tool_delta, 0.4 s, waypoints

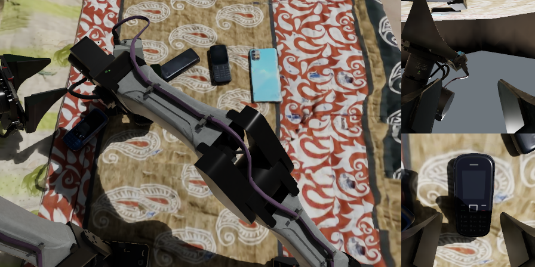R -169 612 305, -7 87 48, 99 2 11, 78. L -328 498 313, 71 50 49, -53 -7 85, 77. Camera 646, -4 94 35, 100 4 0

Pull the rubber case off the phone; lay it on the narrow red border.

R489502511497499498499 L497497499501498497501
